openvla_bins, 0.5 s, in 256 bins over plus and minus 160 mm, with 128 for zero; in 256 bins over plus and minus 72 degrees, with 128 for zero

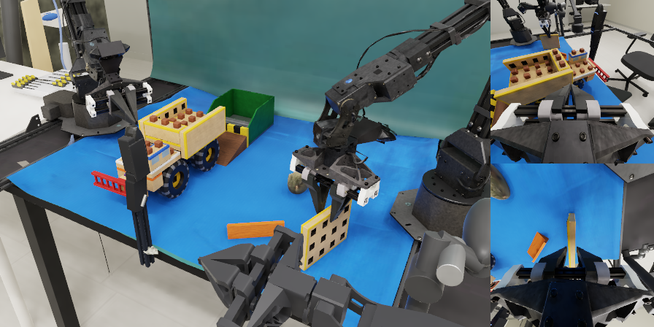R 145 85 745, 0 86 51, 69 37 -62, 18. L -253 -100 963, 55 68 -48, -81 30 -50, 0. Camera 546, 0 -86 -51

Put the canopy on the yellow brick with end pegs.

127 107 117 127 127 130 0 128 128 128 128 128 128 0
